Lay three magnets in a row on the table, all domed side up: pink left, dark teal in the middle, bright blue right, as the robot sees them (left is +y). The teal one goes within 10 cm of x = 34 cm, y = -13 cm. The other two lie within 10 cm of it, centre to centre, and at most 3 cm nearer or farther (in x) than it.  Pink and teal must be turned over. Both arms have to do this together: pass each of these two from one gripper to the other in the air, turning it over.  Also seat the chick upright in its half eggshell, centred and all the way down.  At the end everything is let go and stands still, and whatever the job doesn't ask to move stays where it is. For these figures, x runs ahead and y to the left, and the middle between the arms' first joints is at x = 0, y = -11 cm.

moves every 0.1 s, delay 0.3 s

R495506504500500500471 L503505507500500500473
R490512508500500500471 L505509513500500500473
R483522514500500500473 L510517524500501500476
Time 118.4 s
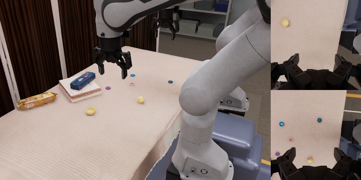C530 R541608568502600499590498456085e645520516 L483607455503600502592498460085e589520404

R478532519499500499488 L515525533500501500491
R475539523 L519532540
R473542525 L520535542500501498500
R472541526499499497500 L519536541
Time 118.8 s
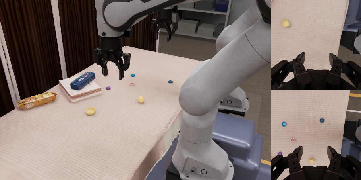C530 R538609570499600500590501456056e642519517 L484607458501600502591499459058e588520405

R471539527 L518535540500501498500
R471537528 L518535540
R471537529 L518535540500501498500
R471537529 L519535540
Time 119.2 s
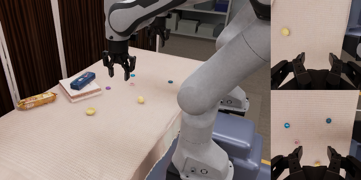C530 R531620575499600500589501455056e630515524 L488615469500600502590500457058e586518406

R471538529500499498500 L519535540499501498500
R471538529 L519535540499501498500
R471539529 L520535540499502498500
R471539529 L519535540500502497500
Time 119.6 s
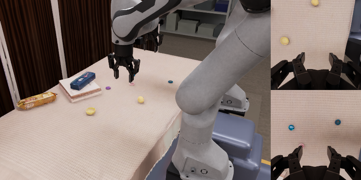C530 R522630581499600500589500455056e616513531 L492622480500600501589501455058e580516409

R471539529 L519534541500501497500
R471540528 L518533542500501497500
R471540527500499499500 L518532543
R472541526 L518532544500501497500
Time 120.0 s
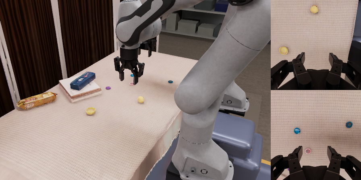C530 R514639588500600500589500455056e602514539 L497630491499600501588501452058e573514415

R472542525 L518532545499501497500
R474544523 L517533544499501497500
R475546522 L516534543499501498500
R480548518 L514536541498502499500
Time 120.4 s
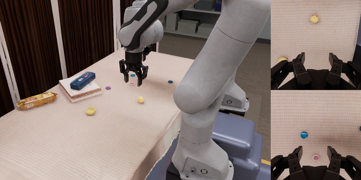C530 R507649594500600501589500455056e589518545 L502638501499600501586502450058e566513422

R484549514 L514538539
R489544510 L513540537
R493535506 L512540534499501498500
R495524504 L509534527
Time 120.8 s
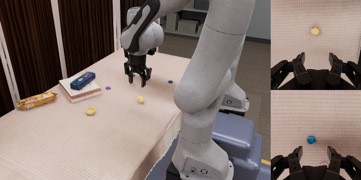C530 R501661599501600501589500455056e578524552 L506646512499600501586502448058e557513431

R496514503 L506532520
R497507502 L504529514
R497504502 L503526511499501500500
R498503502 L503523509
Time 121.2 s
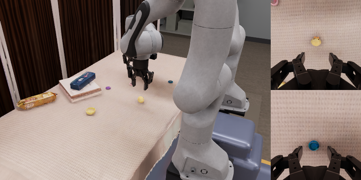C530 R499671601501600501589499455056e571529555 L510655520500600501585501447058e547516440

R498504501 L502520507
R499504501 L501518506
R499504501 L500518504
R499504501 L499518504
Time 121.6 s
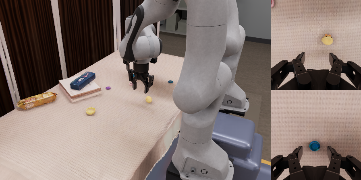C530 R499671601501600501589500455056e571529555 L511660523500600501584500446058e542518444

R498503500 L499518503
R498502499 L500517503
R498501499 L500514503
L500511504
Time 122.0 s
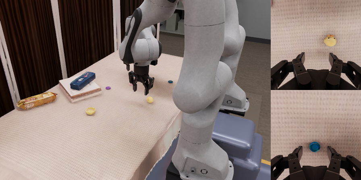C530 R499671602501600500590499456056e570530556 L511663523500600501584501446058e540519446

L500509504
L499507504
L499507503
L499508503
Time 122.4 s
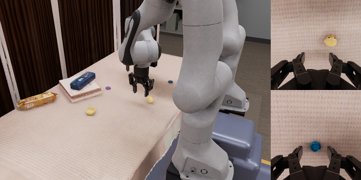C530 R498672601501600500590499456056e570530556 L511665523500600501584500446058e538520447

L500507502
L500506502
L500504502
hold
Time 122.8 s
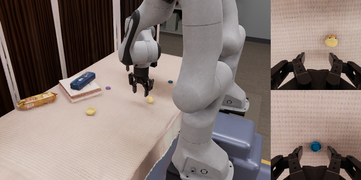C530 R498672601501600500590499456056e570530556 L511666524500600500584500446058e538520448

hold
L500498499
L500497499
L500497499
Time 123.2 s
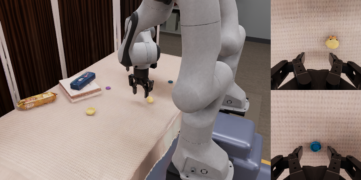C530 R498672601501600500590499456056e570530556 L511668524500600500584500446058e536521449

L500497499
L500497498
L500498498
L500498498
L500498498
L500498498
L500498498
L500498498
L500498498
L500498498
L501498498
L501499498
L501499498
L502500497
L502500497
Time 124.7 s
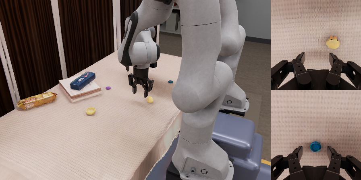C530 R498672601501600500590499456056e570530556 L510667525500600500584500446058e536521449

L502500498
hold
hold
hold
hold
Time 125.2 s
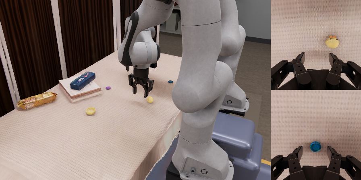C530 R498672601501600500590499456056e570530556 L510667524500600500584500446058e537521449

R501504499 L507495500
R501509498 L513490500
R501512498 L526489500
R501514498 L534490500
R500514498 L531493499
R500514498 L527502498
R499514499 L519509498
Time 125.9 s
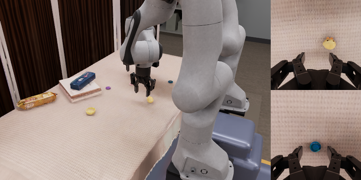C530 R499672601501600500590500456056e570530556 L514665525499600500584501445058e539520448

R499513499 L514513499500498498500
R498512499 L509516501
R498511499 L505517503
R498510499 L502519504
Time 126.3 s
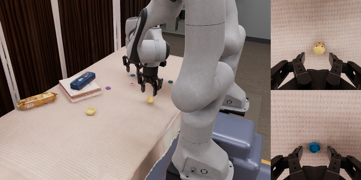C530 R499674601501600500590500456056e569531557 L522665524499600499584501445058e542519447

R498509499 L500518505
R498509499 L499520506
R498508499 L499521506
R498506499 L499519507
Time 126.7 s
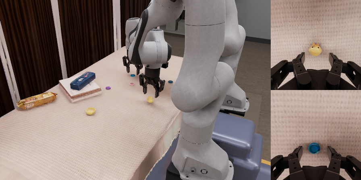C530 R499674601501600500590500456056e569531557 L524666523499600499584501446058e542519448

R497503499 L500518507
R496500500 L499517507
R496498500 L499515508
R496498501 L499514508
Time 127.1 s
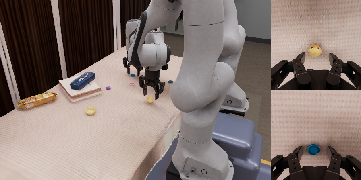C530 R500677601501600500590499456056e568532557 L524669522499600500584501446058e541520449

R497498501 L499513508
L498512508
L498512508
L498512508
